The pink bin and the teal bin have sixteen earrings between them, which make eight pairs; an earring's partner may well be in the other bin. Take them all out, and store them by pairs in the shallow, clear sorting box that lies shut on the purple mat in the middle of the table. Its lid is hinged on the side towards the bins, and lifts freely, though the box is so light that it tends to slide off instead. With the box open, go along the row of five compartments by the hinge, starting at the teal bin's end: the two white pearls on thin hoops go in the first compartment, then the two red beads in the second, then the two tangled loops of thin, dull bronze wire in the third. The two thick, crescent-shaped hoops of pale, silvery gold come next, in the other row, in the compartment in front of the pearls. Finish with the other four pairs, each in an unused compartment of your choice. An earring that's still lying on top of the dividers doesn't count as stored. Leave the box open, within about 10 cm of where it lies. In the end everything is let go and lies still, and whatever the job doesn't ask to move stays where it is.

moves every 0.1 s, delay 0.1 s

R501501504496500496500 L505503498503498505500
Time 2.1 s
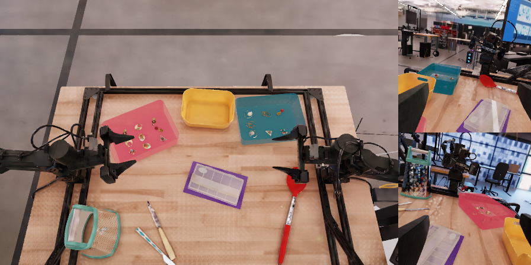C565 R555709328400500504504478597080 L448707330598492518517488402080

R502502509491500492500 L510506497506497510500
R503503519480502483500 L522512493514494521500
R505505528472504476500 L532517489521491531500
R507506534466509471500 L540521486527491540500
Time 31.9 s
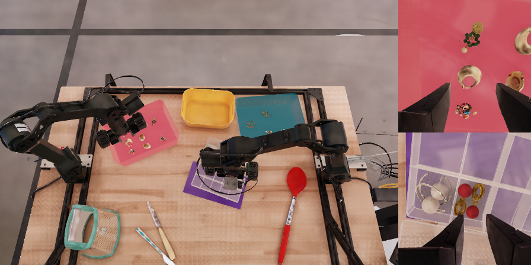C565 R523754323499600500401499513018 L429753358501600502587499549040

R504477508500509501521
R508472514500518500521
R514474525500531500513
R519479531500539501500
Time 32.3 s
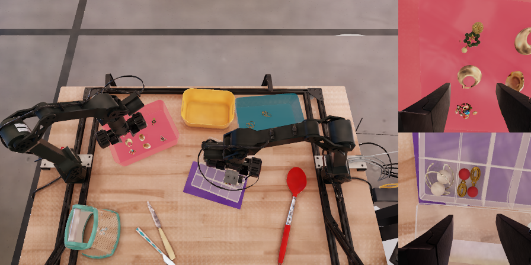C565 R527744328499600500406499534037 L429753358501600502587499549040

R525486540500545501500
R526489544500547501500
R530495549500548500500
R531498551500549501500
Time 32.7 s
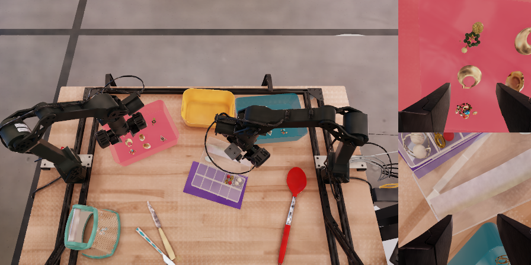C565 R538740346499600502446498584037 L429753358501600502587499549040

R531502552500549501500
R530504552500549502500
R531509552500548502500
R531514552500548502500
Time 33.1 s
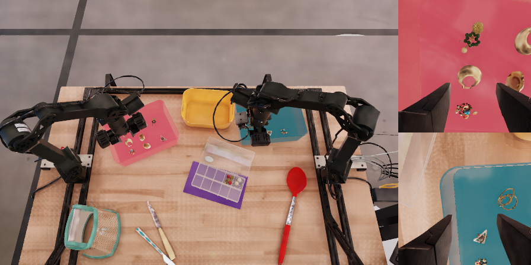C565 R551742367499600503512497599037 L429753358501600502587499549040

R530518550500546502500
R529519548500544502500
R523517538500536501500
R518515531500528501500
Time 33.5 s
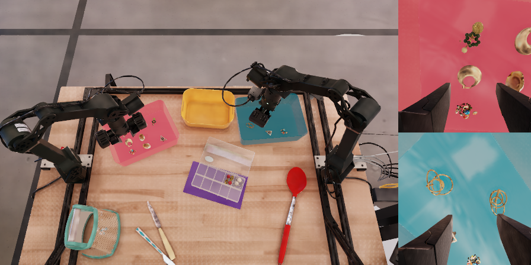C565 R563749385499600504567498575037 L429753358501600502587499549040

R509512518500516501500
R504512509500507500500
R500507502
R501503500
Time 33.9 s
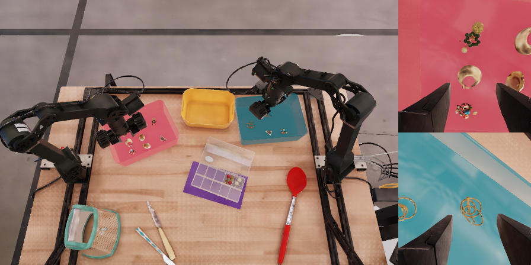C565 R566753390500600504576498565037 L429753358501600502587499549040

hold
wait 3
R499504500
R500509500
R501515500
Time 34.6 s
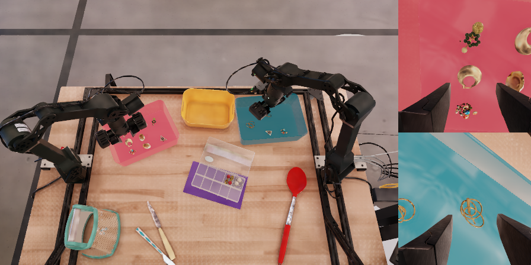C565 R566755390500600504576498565037 L429753358501600502587499549040

R501519500
R501516500
R501511500
R500505500500500500481
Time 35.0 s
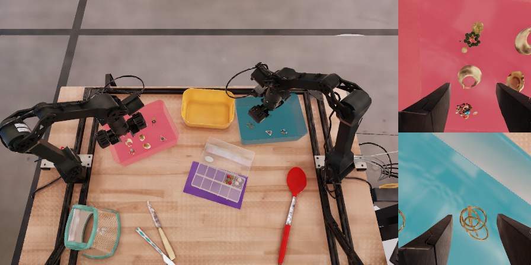C565 R566761389500600504576498564037 L429753358501600502587499549040

R500502500500500500481
R500501500500500500487
R502501500500500500494
R502501500500500500494
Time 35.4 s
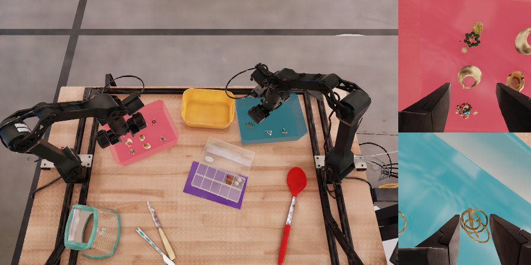C565 R566761389499600504576498564024 L429753358501600501587499549040

R501502499500500500495
R500501499500500499505
hold
hold
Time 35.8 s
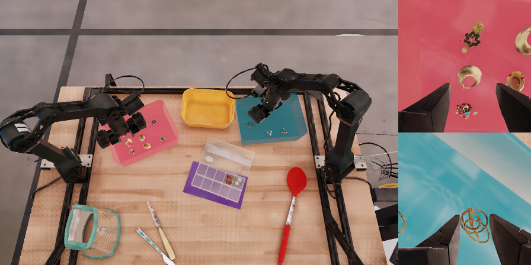C565 R566761390499600505576498565024 L429753358501600501587499549040

hold
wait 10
R500494499
R500486498
R492476488499506501500
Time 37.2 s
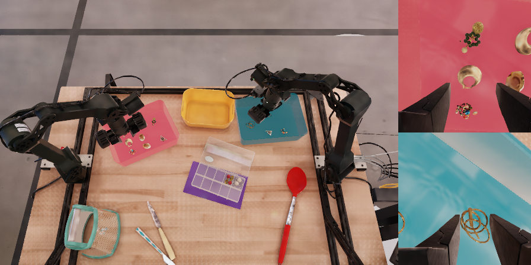C565 R566759389500600504576497565024 L429753358501600501587499549040

R483470479500511502500
R471467464499517502500
R465468454499520502500
R462471448498523502500
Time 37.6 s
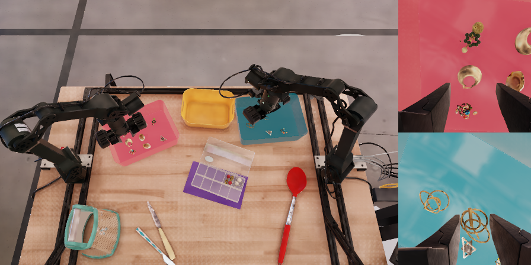C565 R555746374500600503590499544024 L429753358501600501587499549040

R460474447498524502500
R459481446498525502500
R458488445498525501500
R458496444498525501500
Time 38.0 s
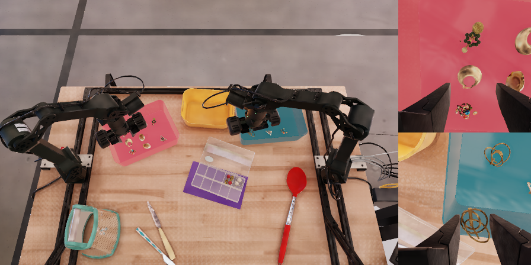C565 R540740355499600502599500515024 L429753358501600501587499549040

R458499443498526501500
R460509446498525501500
R461516449498524501500
R469520460498519501500
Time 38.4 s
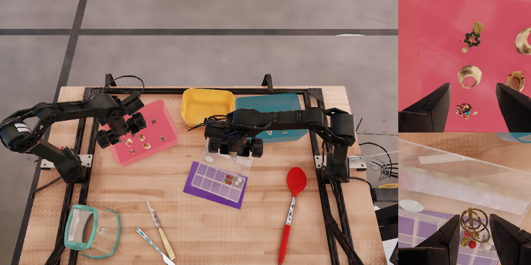C565 R524744333500600500598500480024 L429753358501600501587499549040

R475519468499515501500
R485516482499508500500
R492513492500504500500
R498506498
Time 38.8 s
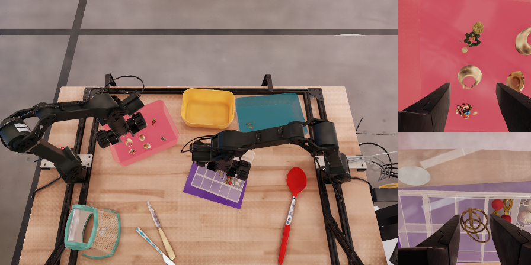C565 R518751324500600500594500467024 L429753358501600501587499549040

R499501499
hold
hold
R499498499
R499498499
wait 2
R500503499
R500506498
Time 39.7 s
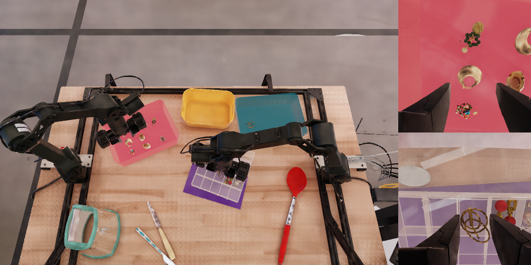C565 R518752324499600500594501466024 L429753358501600501587499549040

R500508498
R500508499
R500505500500500500514
R501502500
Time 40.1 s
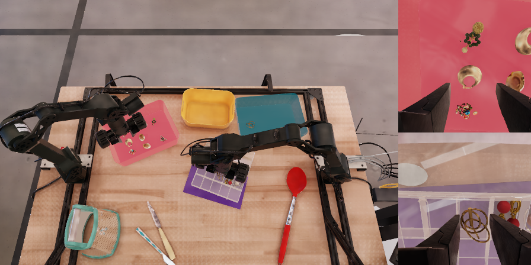C565 R517754323499600500594501466027 L429753358501600501587499549040

hold
R501501500500500500492
R500501500499500500491
R500500500500500500494
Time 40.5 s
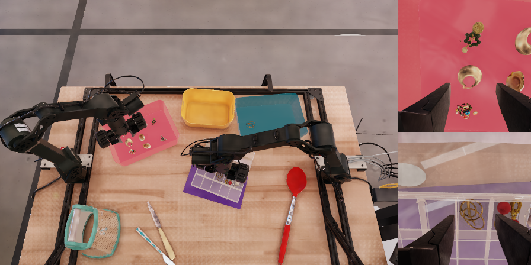C565 R517754323499600500594501466029 L429753358501600501587499549040

hold
hold
hold
R501494501
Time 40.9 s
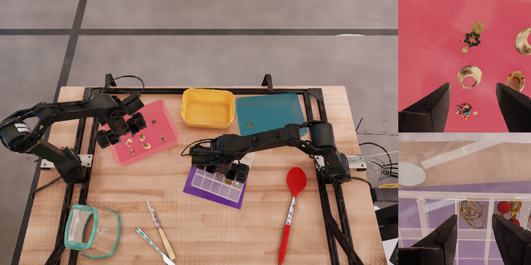C565 R517754323499600500594501467029 L429753358501600501587499549040

R501487502500501500500
R508476512500507500515
R515470522499512500515
R525470537499519500510
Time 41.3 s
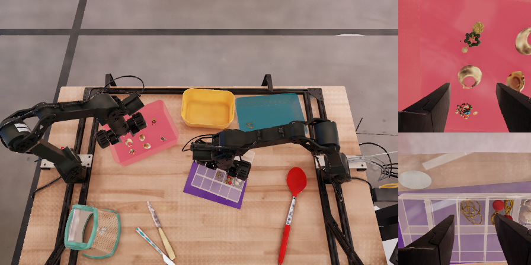C565 R521744330499600500590501456042 L429753358501600501587499549040

R531474547500523499500
R535485554500525499500
R536494555500524500500
R537501556500523500500
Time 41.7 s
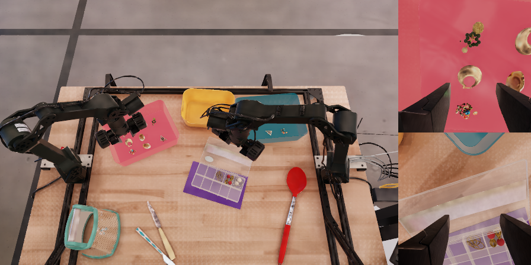C565 R533739348499600500572500431043 L429753358501600501587499549040

R536501556500523500500
R533513551500522500500
R529524546500521500500
R522530534500516500500
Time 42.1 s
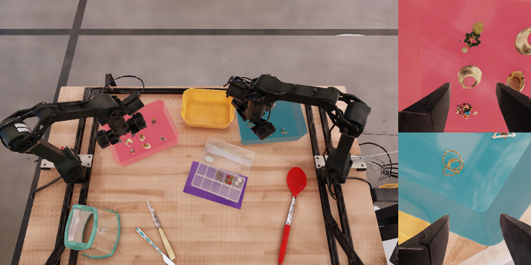C565 R546743368499600500548501412043 L429753358501600501587499549040

R517530526500513500500
R508523514500507500500
R503516506
R501508500
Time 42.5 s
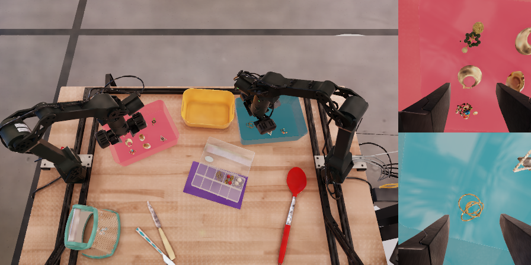C565 R551753375499600500537501407043 L429753358501600501587499549040

R501503499
hold
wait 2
R499505500
R499509501
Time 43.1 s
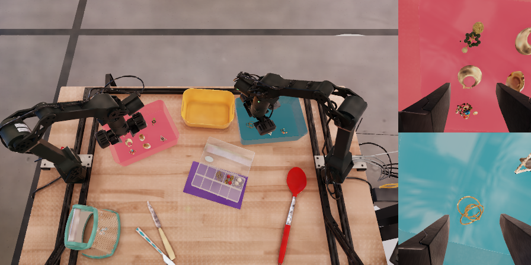C565 R551754375499600501537501407043 L429753358501600501587499549040

R499516500
R499519501
R500517500
R500511500
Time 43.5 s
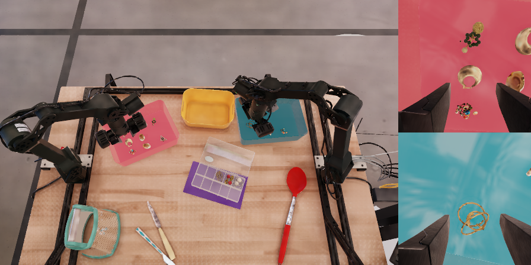C565 R550760375499600501537501407043 L429753358501600501587499549040

R501506500500500500480
R501502500500500500480
R501502499499500500487
R501502499500500499494
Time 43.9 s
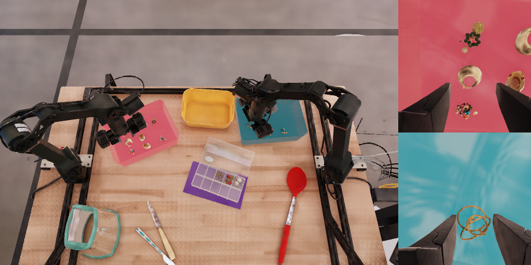C565 R550761375498600500537501407030 L429753358501600501587499549040

R500502500500500499494
R500502500500500499494
R501501500500500500504
hold
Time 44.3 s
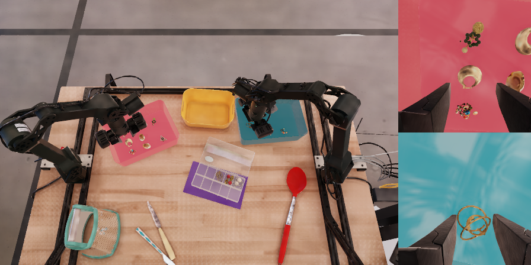C565 R550761375499600500538501407030 L429753358501600501587499549040

R501502499
R501502500
R501502500
R501502500
R501502500
R501502500
R501502500
R501502500
R501502500
R501502500
R501502500
R501502500
R501494499
R501486499
R497467493500496500500
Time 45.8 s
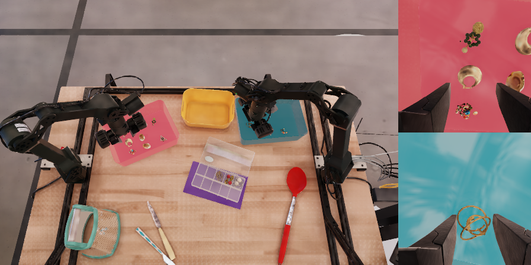C565 R550759375498600501538501407030 L429753358501600501587499549040

R494453487500493499500
R485453473500486500500
R478459462500482500500
R470477450500479500500
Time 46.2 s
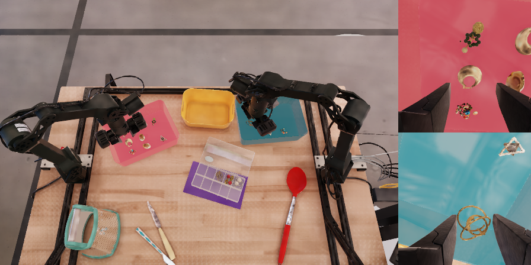C565 R544741366499600501553501415030 L429753358501600501587499549040

R466490444500478500500
R464499439500478500500
R463500439500478500500
R464509442500478500500
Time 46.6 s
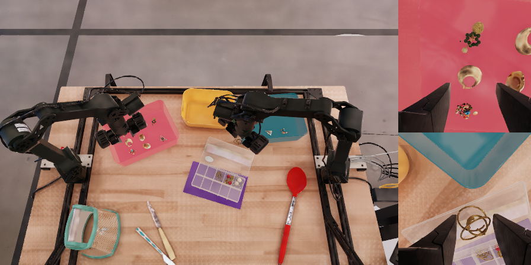C565 R530739343499600500576501435030 L429753358501600501587499549040

R466518444500478500500
R472523455500482500500
R478524465500486500500
R488520482500493500500
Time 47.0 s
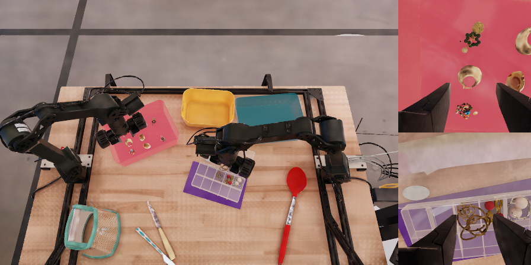C565 R519747324499600499590501457030 L429753358501600501587499549040

R494516492500497500500
R499509499
R500504499
hold
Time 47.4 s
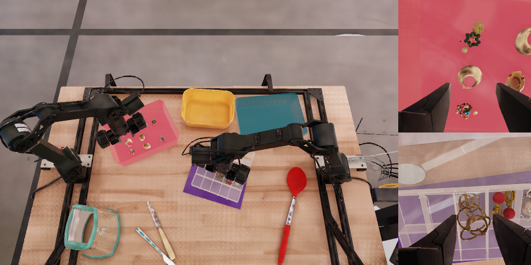C565 R518751322499600499591501459030 L429753358501600501587499549040

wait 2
L500505499
L500510500
R500504500 L499515500
R500508500 L500518500
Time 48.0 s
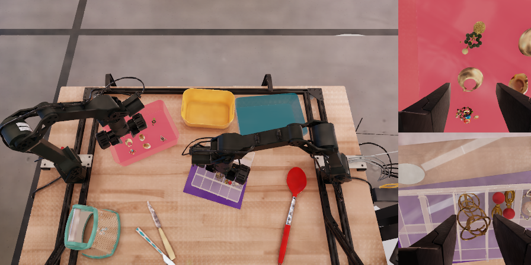C565 R517751322499600499591501459030 L429757358501600501587499549040

R501510501 L500515500
R501509501 L501511501
R501505500501499500514 L501505501500500499481
R501502500501499500505 L500502500500500500481
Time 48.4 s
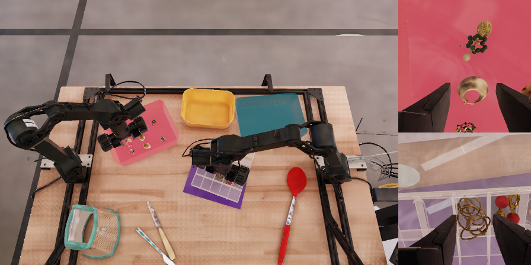C565 R518755322499600499591501459033 L429761359501600502587498549033

L500500500500500500489
L500500499500500500495
L499500500500500500495
L499500500500500500495
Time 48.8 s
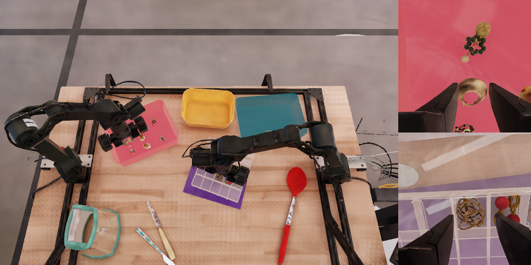C565 R518755322499600500592501460035 L429761359501600502587498549027

L500500500500500500505
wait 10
R502494502499499500500 L500492499
R504487504 L500484499
R516479514500491500500 L507469497500504499500
R527474523501485499500 L515460493500508498500
R538472534500479500500 L534461483500517495500
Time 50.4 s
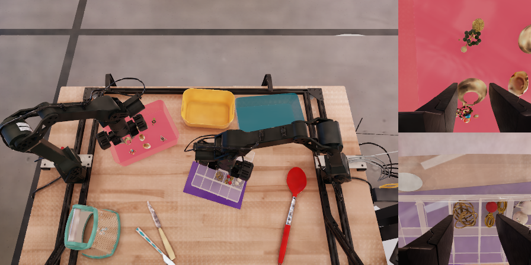C565 R523747327499600499596501471035 L431751357502600502589497545027

R545473540500476500500 L549466475501525493500
R550484544500475500500 L560475470502529492500
R552493545501475500500 L563482468502531492500
R553500546500475499500 L566492466502529492500
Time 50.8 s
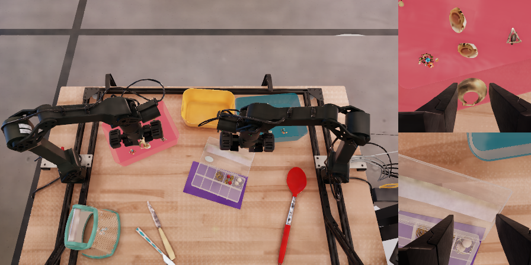C565 R543739345499600498600501503035 L453741346512599501599488509027

R552500546500475500500 L567498466503528492500
R547509542500477500500 L566503467504525492500
R542518538500478500500 L566505467504523492500
R532527529500483500500 L566506467504523492500
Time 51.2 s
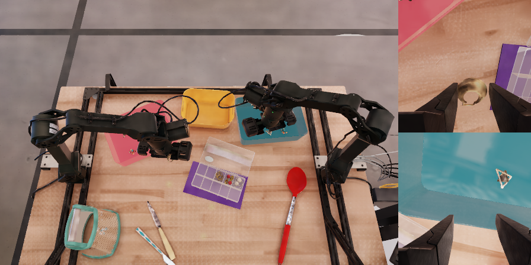C565 R562743362500600497594501535035 L480742332522598498594479472027

R524531521500486500500 L566505467505523492500
R511525511500493500500 L566505467506522492500
R504518505500497500500 L566505467506521492500
R500508501 L564505468506521492500
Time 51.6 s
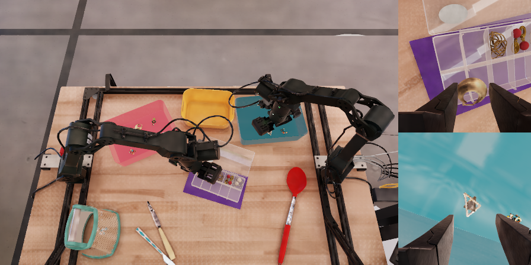C565 R568752368500600497588501547035 L506746319531595497578473443027

R501503500 L562505469507520492500
L551504475506516494500
L541503480505513495500
L523506489503508499500
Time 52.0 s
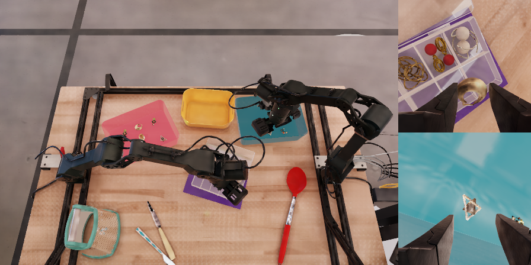C565 R568753368500600497588501547035 L527749308537593496560473425027

L511510495502504502500
L504506499
L502502500
hold
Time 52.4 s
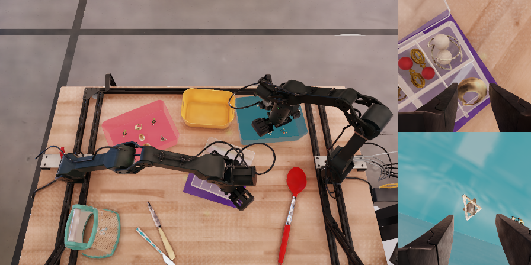C565 R568753368500600497588501547035 L529752307535594496557475422027

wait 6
L500503501
L501506502
L501505501500500500514
L501502500500500500505
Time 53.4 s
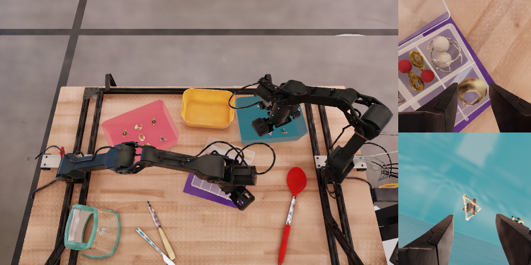C565 R568753368500600497588501547035 L530753307536593496557475422030

hold
hold
hold
hold
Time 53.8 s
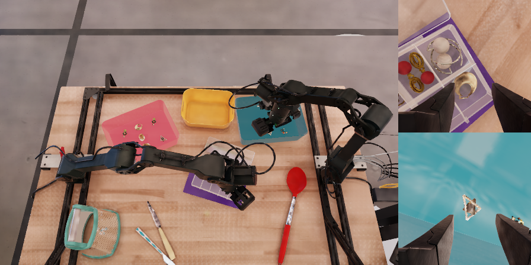C565 R568753368500600497588501547035 L530753307536593496557475422032

hold
L497495502
L494491503500499501500
L481490514498495503508
L469493523497491504508
L456494532497487505505
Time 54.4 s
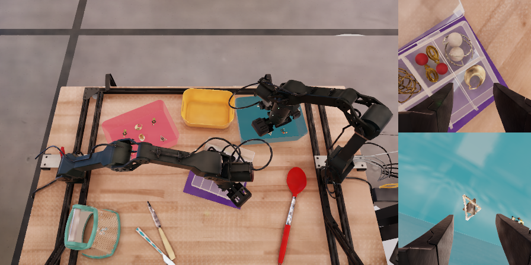C565 R568753368500600497588501547035 L523750312533595497563476426039

L449492537497485506500
L444490540497485506500
L444491541497484506500
L444491540498484506500
